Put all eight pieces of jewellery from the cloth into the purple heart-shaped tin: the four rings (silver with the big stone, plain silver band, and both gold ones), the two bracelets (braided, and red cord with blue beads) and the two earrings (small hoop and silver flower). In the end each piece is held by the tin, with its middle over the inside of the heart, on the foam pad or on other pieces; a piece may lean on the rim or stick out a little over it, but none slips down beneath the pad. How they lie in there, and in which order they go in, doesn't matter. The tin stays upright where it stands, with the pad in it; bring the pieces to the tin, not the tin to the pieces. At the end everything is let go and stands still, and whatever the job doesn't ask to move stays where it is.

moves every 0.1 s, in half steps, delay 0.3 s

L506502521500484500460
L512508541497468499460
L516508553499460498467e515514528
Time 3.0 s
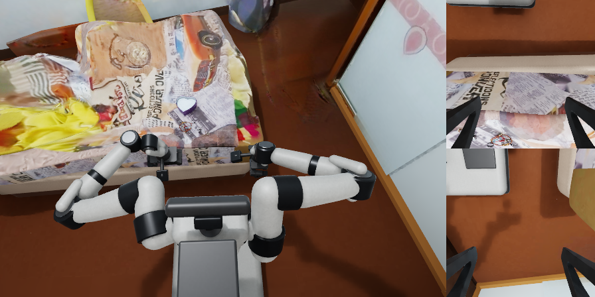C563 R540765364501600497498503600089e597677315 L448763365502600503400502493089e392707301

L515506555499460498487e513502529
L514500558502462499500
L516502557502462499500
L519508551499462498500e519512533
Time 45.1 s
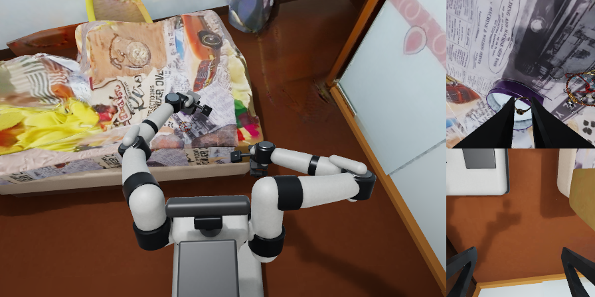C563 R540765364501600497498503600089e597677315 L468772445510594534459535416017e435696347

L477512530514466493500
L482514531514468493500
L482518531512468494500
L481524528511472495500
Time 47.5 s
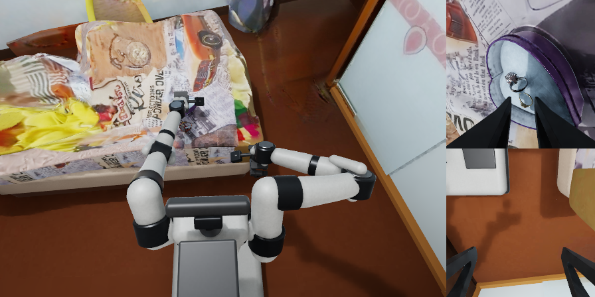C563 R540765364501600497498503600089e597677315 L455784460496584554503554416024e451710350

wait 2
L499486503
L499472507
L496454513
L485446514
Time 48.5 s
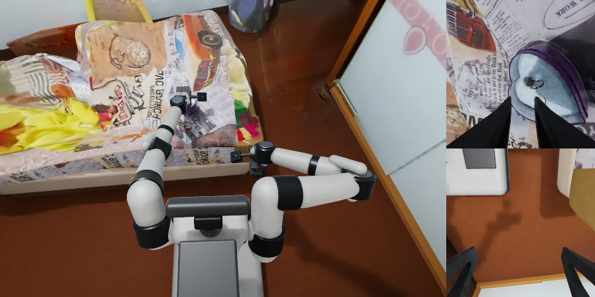C563 R540765364501600497498503600089e597677315 L460776460500586552501552414022e447703350

L474490444474520511500
L487504439471522510500
L492504441471522508500
L493502443472522507500
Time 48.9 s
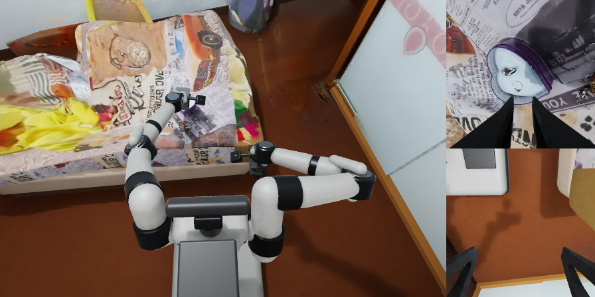C563 R540765364501600497498503600089e597677315 L457773448500594535486535407019e438696348

L492506446472522507500
L491514444472520507500
L493508468485512506500
L488510472485510506500
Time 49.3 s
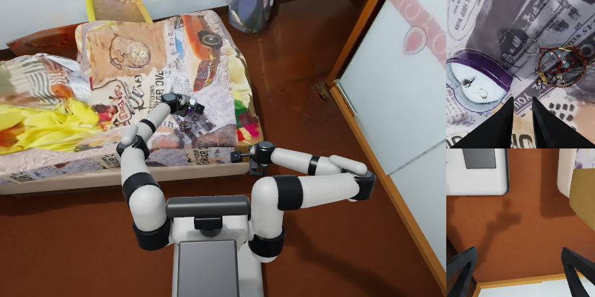C563 R540765364501600497498503600089e597677315 L457776436500599514469514406019e434694347

L491512469482512505500
L491514469483512506500
L495508482491508505500
L498510487491508505500
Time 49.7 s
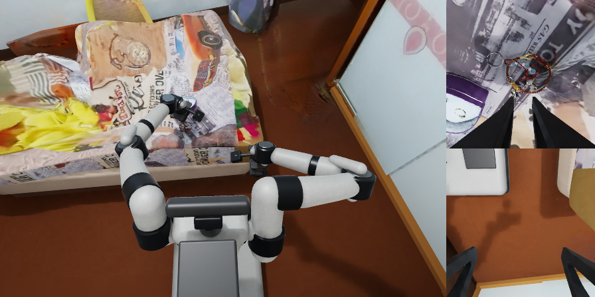C563 R540765364501600497498503600089e597677315 L456779428497600501460500408019e433693346

L495514487490508503500
L498516487490506503500e509516504
L498512492492504502500
L498512492494504501500
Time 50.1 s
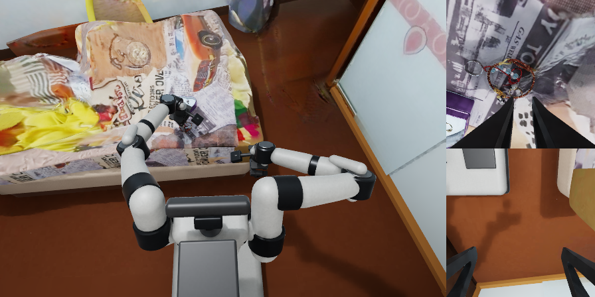C563 R540765364501600497498503600089e597677315 L456781425494600495454493411019e435694347

L498512492494504501500
L496508493495504503500
L499508494495504503500
L499508494494504501500
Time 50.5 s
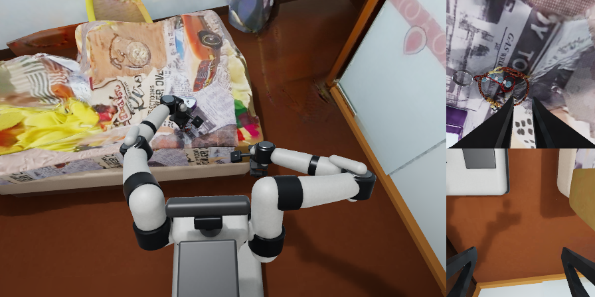C563 R540765364501600497498503600089e597677315 L456783423493599491451489413019e436696348

L497506495
L496502497
hold
hold
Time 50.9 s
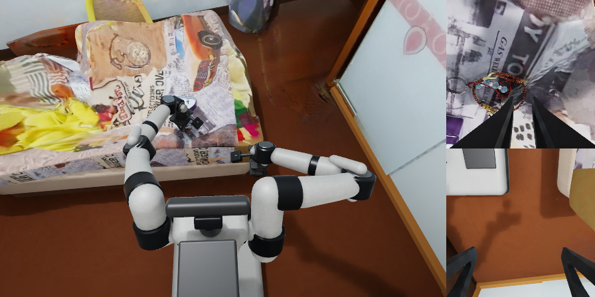C563 R540765364501600497498503600089e597677315 L456784423492599488449486415019e438697348

L496500500499508503500
L496500500497516504500
L496500502496520502500
L498502501496522502500
L498514496496512502500
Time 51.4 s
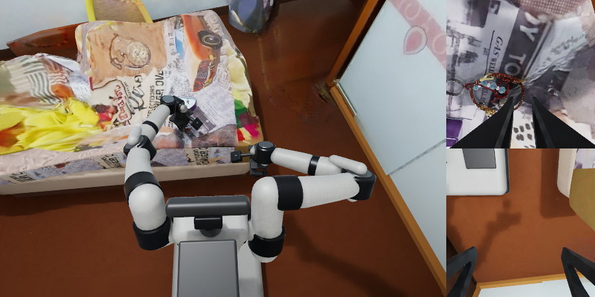C563 R540765364501600497498503600089e597677315 L455784423490599488445484418019e439697349

L501526493
L501526493
L500520496
L500510500
